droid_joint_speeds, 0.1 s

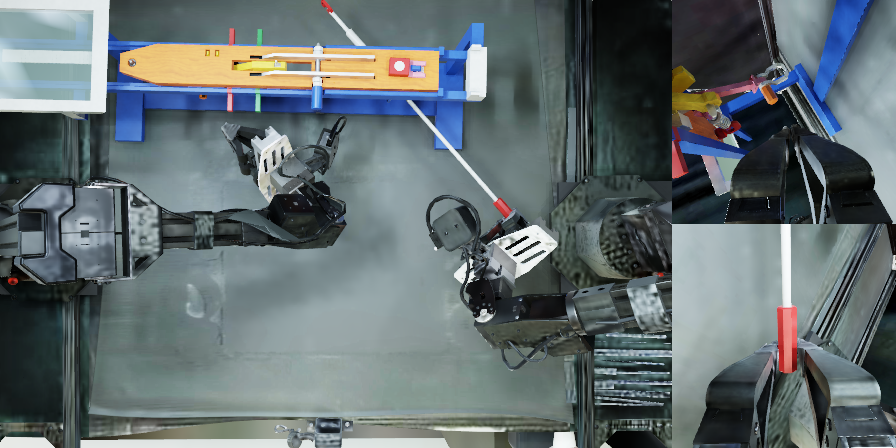R joints 20 1 42 -28 85 77, 32 -280 88, 63 -33 -70, 47 -55 69, 13. L joints 3 40 -2 49 109 -33, 166 148 94, 70 66 -28, -42 5 -91, 0. Camera 10 -13 839, 2 0 -100, 0 -100 0

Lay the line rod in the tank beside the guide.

[-0.28, -0.31, 0.40, -0.42, -0.32, -0.40, 1.00, 0.00, 0.00, 0.00, 0.00, 0.00, 0.00, 1.00]
